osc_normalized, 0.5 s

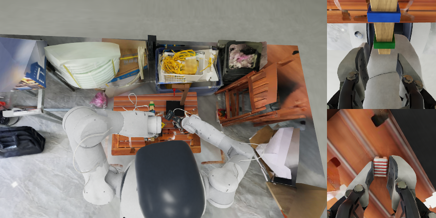R 391 -72 18, 25 41 -87, 85 -53 -1, 18. L 241 75 276, -4 3 -100, 7 -100 -3, 41. Camera 73 3 1325, 30 1 -95, 4 -100 0

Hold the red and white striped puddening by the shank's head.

[-0.007, 0.001, 0.064, -0.001, 0.001, 0.002, 0.98, 0.236, 0.225, 0.202, -0.019, -0.017, 0.187, 0.62]
